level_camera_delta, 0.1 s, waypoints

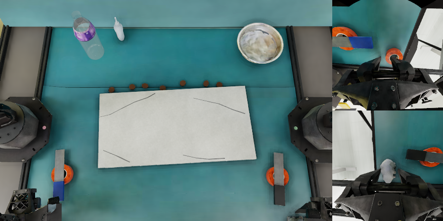R 370 765 -99, -34 94 -3, 1 4 100, 60. L -367 769 -77, 0 100 -1, 13 -1 -99, 33. Camera 792, -1 96 29, 100 1 0

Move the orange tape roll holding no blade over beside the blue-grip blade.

R499472500500499501501 L500488501501499501501
